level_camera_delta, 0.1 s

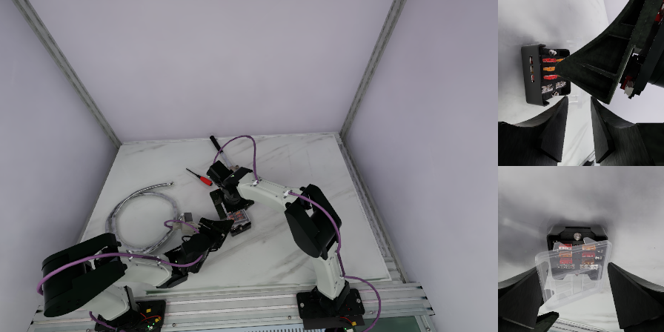R -65 772 395, -15 95 28, 89 1 46, 79. L -84 754 335, 33 30 90, 35 -92 18, 31. Camera 842, -1 78 62, 100 1 0

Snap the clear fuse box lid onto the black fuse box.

R500500500500500500489 L500500500500500500469
